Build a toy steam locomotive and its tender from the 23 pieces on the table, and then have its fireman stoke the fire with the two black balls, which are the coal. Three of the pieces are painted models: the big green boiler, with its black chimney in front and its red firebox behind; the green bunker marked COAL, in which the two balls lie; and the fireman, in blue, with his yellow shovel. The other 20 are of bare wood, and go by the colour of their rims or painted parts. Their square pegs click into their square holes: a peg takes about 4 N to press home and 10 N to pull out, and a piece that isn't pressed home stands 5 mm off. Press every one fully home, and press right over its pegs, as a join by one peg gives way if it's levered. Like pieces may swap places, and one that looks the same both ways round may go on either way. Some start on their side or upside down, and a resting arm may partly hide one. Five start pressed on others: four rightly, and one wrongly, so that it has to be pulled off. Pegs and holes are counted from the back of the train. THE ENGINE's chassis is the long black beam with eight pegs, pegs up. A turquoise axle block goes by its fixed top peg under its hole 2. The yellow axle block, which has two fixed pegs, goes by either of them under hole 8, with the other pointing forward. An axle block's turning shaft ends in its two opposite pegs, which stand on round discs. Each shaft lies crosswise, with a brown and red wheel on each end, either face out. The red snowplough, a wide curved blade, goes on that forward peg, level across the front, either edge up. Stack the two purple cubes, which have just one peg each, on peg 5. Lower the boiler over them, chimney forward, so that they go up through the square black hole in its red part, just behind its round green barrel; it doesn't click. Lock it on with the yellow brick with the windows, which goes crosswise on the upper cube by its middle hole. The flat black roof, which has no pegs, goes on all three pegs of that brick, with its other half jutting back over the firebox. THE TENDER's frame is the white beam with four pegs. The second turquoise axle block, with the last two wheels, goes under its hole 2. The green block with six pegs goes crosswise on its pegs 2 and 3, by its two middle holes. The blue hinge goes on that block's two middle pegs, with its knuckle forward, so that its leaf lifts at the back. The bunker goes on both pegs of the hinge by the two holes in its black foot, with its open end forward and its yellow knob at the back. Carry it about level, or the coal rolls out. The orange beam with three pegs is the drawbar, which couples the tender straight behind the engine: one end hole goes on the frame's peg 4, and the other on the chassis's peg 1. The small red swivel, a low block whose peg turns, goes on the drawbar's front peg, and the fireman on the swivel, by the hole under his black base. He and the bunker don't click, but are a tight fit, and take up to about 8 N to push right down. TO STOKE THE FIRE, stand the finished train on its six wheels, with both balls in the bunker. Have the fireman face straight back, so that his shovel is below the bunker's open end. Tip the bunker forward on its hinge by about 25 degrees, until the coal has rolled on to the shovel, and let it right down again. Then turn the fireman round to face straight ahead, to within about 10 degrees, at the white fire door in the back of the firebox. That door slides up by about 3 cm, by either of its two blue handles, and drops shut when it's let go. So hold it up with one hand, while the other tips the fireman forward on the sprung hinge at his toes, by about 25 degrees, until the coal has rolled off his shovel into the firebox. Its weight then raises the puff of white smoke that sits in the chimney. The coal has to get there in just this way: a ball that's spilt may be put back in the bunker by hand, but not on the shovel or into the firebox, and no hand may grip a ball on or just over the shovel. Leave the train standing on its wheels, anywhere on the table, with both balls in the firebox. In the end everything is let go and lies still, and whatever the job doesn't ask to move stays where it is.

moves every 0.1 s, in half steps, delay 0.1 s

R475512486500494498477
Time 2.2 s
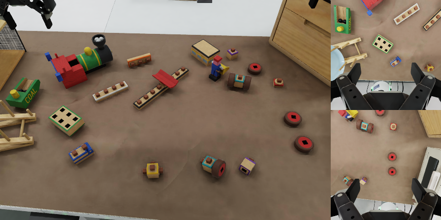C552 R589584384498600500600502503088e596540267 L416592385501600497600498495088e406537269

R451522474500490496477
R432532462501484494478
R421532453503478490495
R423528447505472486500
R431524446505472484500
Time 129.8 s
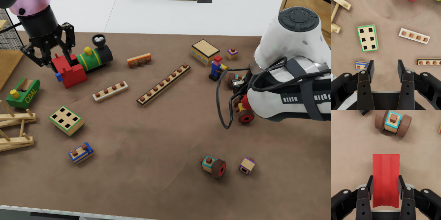C552 R557653381498596528600500506044e592539262 L425619383503600500568498573045e408537264

L481466474501496508500
L481466474501496508500
L486468475501496506500
L490476483500496504500
L495488490
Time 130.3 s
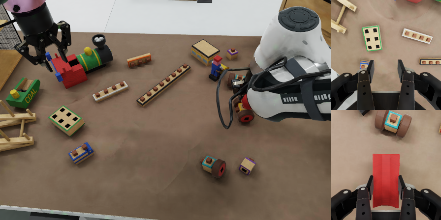C552 R557653381498596528600500506044e592539262 L423615381500600500569500573045e408537262

hold
L500508502
L502512502
L502512504
L502510504
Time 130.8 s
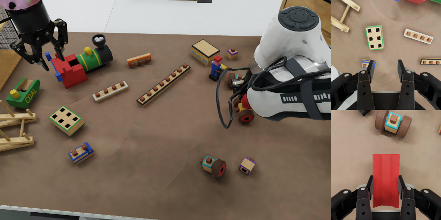C552 R557653381498596528600500506044e592539262 L422614379500600500567500574045e408537260

L502506504
L502502504
L502500504
L502498504
L502498504
R500504498 L502498504
R500508498 L502498504
R502514498 L502498504
R502518498498500500490 L502498504
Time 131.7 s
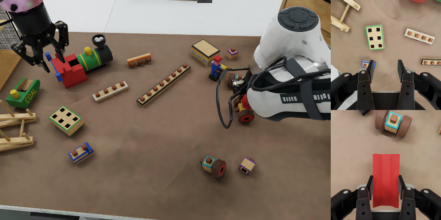C552 R557654381498596528600500506044e592539262 L422615379500600499567501574045e408537261

R500518498 L502498504
R500518500
R500514500
R500508502
R500504502
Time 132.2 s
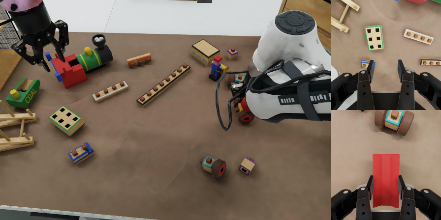C552 R557657381499596527600500507044e592539264 L422615380500600500567500574045e408537261

hold
hold
hold
hold
hold
hold
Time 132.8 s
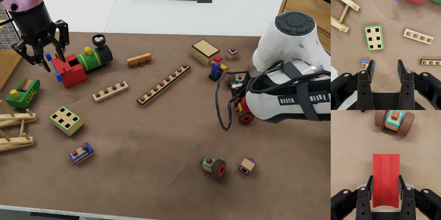C552 R557657381498596527600500507044e592539264 L423615380500600500567500574045e408537261

R502502498
R502502496
R502502496498500500490
R502502496
R502504496
R502504496
R502504496496498502490
R502502498
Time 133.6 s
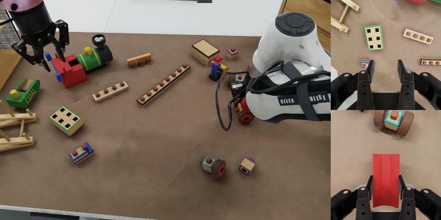C552 R557657381498596527600500506044e592539265 L423615380500600500567500574045e408537261

R500502498
R498502498
R496502496
R496502496
R498504498
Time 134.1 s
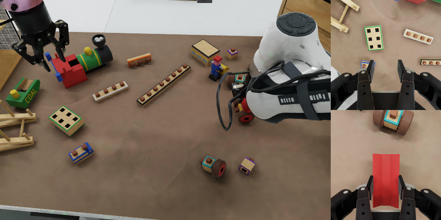C552 R557658381498596526600500507044e592540265 L423615380500600500567500574045e408537261

R498504498
R498506498
R498508498
R498508498
R498508498
R498508498
R498504500
hold
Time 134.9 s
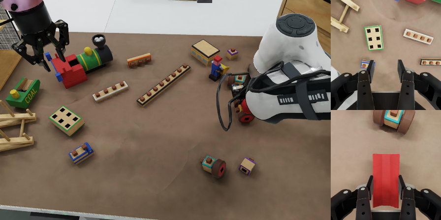C552 R557659381498597526600501507044e592540265 L423615380500600500567500574045e408537261

hold
hold
hold
R500512498498500500490
R502524496
R502524496
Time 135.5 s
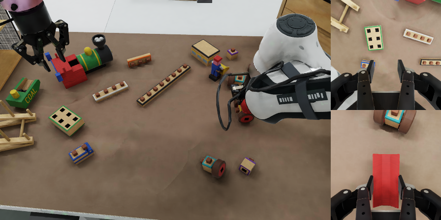C552 R557659381497597525600501507044e592540266 L423615380500600500567500574045e408537261

R503530494496500498490
R503536492
R503540490494500499490
R503536490
R503534490
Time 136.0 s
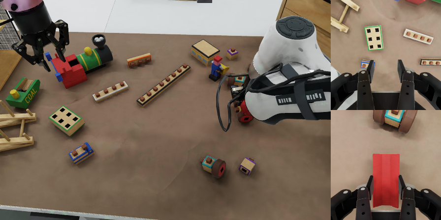C552 R557660381497597525600501507044e591540267 L423615380500600500567500574045e408537261

R503534490
R503534490
R503522494
R502512496498500498490
R502512496
R502512496
R502512496
R502512496
R502512496
R502512496
R502512496
R502512496
R502512496
R502512496
R502512496
R502512496
R502512496
R502506498
R500500500500500500490
R504500500499500514490
R508500499499500528490
R514500501498500540490
R520502500498498542490
R522502498498498544490
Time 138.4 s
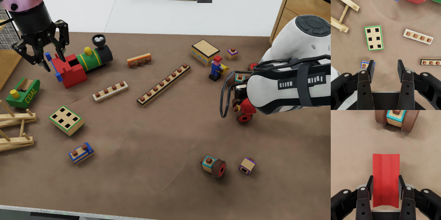C552 R557660382483596523598516507044e592540267 L423615380500600500567500574045e408537261

R520504496500498544490
R516504497498498544490
R512504495496498545490
R508504497496496547490
R502506498494496547490
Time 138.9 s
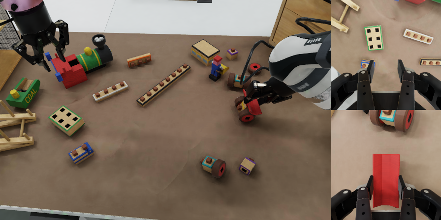C552 R562661382457587524590543505044e594540268 L423615380500600500567500574045e408537261

R498506500494494549490
R498506502496494549490
R496504502497494536490
R492502503498496522490
R488500503499496510490
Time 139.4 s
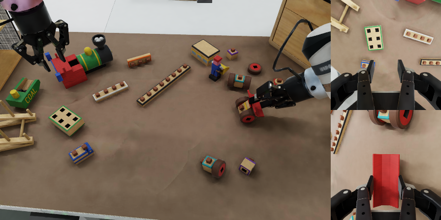C552 R564662381435573522575566505044e598542273 L423615380500600500567500574045e408537261

R486500503500496504490
R486500503
R486500503
R488500503
R490500503
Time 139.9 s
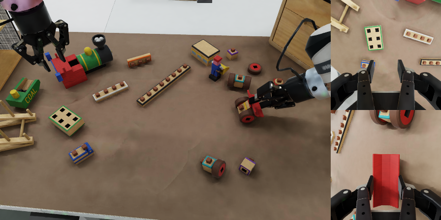C552 R564662381433571521574567505044e598542274 L423615380500600500567500574045e408537261

R494500503
R498498504
hold
hold
hold
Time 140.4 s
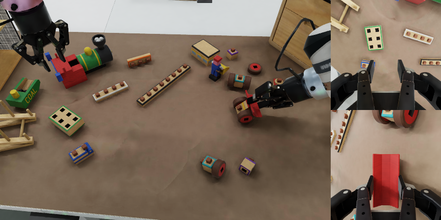C552 R562662381432571520573568506044e598542274 L423615380500600500567500574045e408537261

R502498504
R502498504
R502498504
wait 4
R502498500500502500522
R502498500500502500522
R502498500500502500522
R502498500500502500516
R500494500
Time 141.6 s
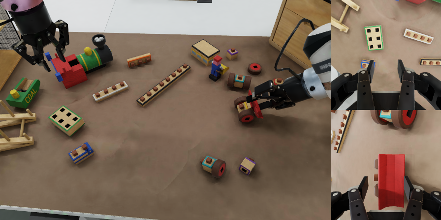C552 R563663382433571520573568506064e598543275 L423615380500600500567500574045e408537261

R498492498
R498492498
R498492498
R498492498
R498492498
R498494496
R498494496
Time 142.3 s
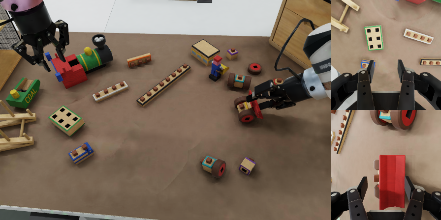C552 R563663382433571521573568505066e598543275 L423615380500600500567500574045e408537261

R507482493
R515472491
R525462486
R530456481
R526468478
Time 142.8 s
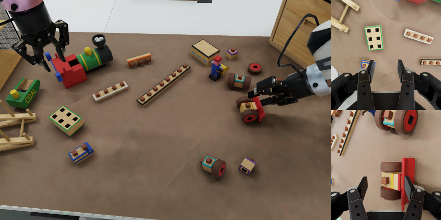C552 R564659383433570523573568506066e598542273 L423615380500600500567500574045e408537261

R520484474494496499500
R512498473494496499500
R508508473494494499500
R508510475494494499500
R508510477494496499500
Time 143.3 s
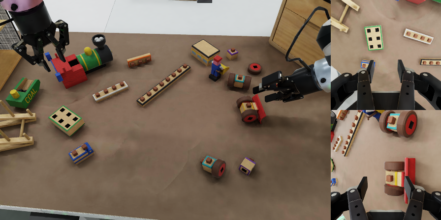C552 R566655383432570523573568506066e598541270 L423615380500600500567500574045e408537261

R508506483494496499500
R505502487
R501500494
hold
hold
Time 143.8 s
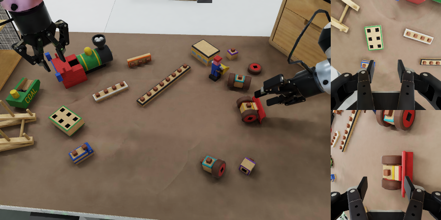C552 R567656380432571520573568506066e599541269 L423615380500600500567500574045e408537261

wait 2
R498482504503496494500
R499464506509490487500
R495464514514482479500
R490468523518474474500
R487480535519470470488
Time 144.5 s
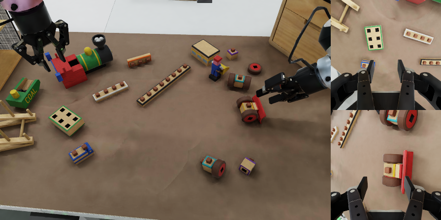C552 R568653379436574518577563513066e598540267 L423615380500600500567500574045e408537261

R486490545521468468488
R485498558521468468488
R484502564521466468500
R483506572519464468500
R481510578519462468500
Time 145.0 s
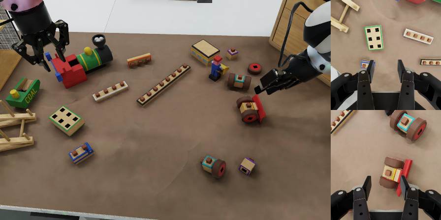C552 R567649382448584514582545535053e597540266 L423615380500600500567500574045e408537261

R478512584517460470500
R476514589515460470500
R474516589513458471500
R474516589514458473500
R472516587510456473500
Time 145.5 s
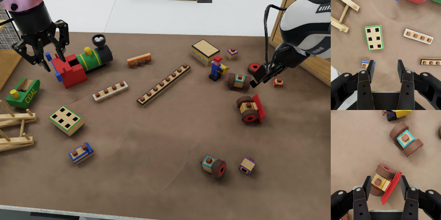C552 R565649391464593511578524557053e595542273 L423615380500600500567500574045e408537261

R472516585508454475500
R471516581506452475500
R471516579504452476500
R473518575502452476500
R472520571500450476500
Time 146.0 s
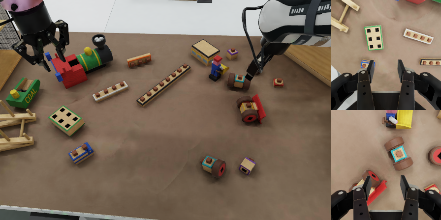C552 R563649401480598508564507576053e593547283 L423615380500600500567500574045e408537261

R472520567498450476500
R474522563496450476500
R475524557496450478500
R475524551494450478500
R478532542495462486500
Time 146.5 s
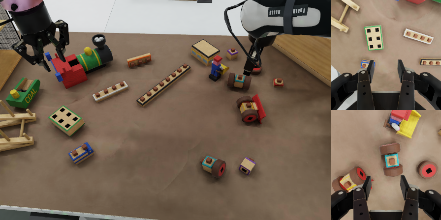C552 R562650408495600502542500591053e590552291 L423615380500600500567500574045e408537261

R477536534495474492500
R479538530498484498500
R482538524498488500500
R480536522498490502500
R480534522500490502500
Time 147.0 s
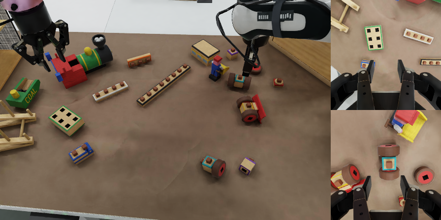C552 R562654410501600500532500595053e589556296 L423615380500600500567500574045e408537261

R480530522500492502500
R480526522502492502500
R478522524502492504500
R478518524502492504500
R478518524502492504500
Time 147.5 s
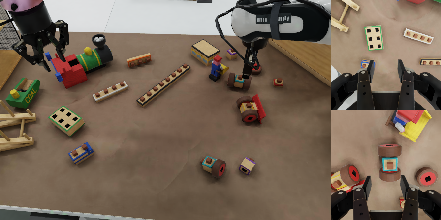C552 R562656410502600499532501595053e589557297 L423615380500600500567500574045e408537261

R478518524502492504500
R480518522502494504500
R484514518
R489508511
R494500505
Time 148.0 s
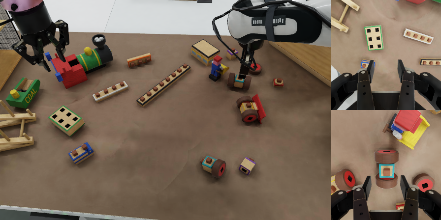C552 R560658412501600500528500596053e588559299 L423615380500600500567500574045e408537261

R498496500
R500494496
R499494494
R501496492
R501498492
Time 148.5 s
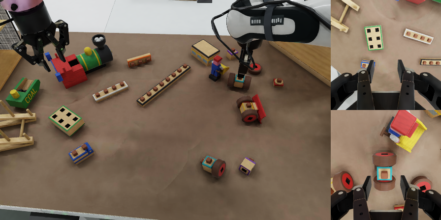C552 R559658413500600500528500596053e588559300 L423615380500600500567500574045e408537261

R501498492
R501498492
R501498492
R501498492
R501516492502500498500
R501532492504500498500
R501534492
R501538494
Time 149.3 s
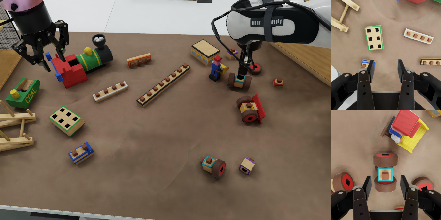C552 R559660413500600501528500596053e588559300 L423615380500600500567500574045e408537261

R504536498
R502536502
R502534504
R501534506
R501530508
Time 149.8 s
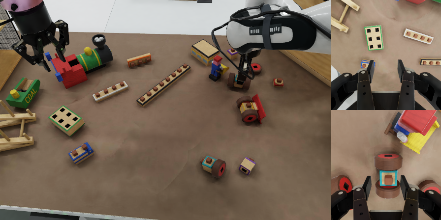C552 R559665411500600501528499596053e588560300 L423615380500600500567500574045e408537261

R501528510
R501528510
R501528510
R501528510
R501524510
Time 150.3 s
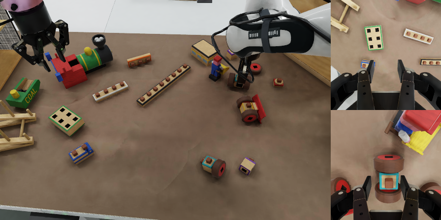C552 R559668411499600501528499596053e587560301 L423615380500600500567500574045e408537261

R499520510
R499516510
R499514510
R501514510
R501514510
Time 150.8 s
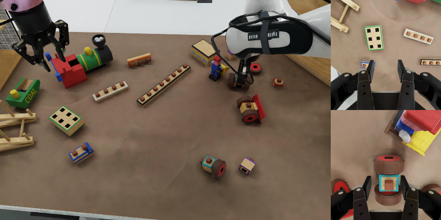C552 R559669412499600501528499596053e587561301 L423615380500600500567500574045e408537261

R501512508
R501510506
R502504504502500496460
R500500504502500498460
R500496502502500500460
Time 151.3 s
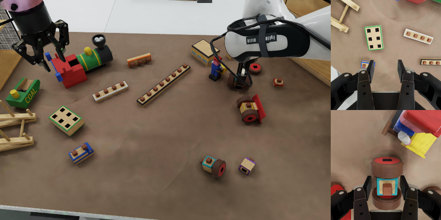C552 R559671412501600502528498596044e587561302 L423615380500600500567500574045e408537261

R500496502500500500465
R502496500500500500468
R502496500500500500468
R502496500500500500468
R500496500
R500496500
R500496500
R500498500
R500498500
R500498500
R500498500
R500498500
R498464496500504500490
R495430494500508500490
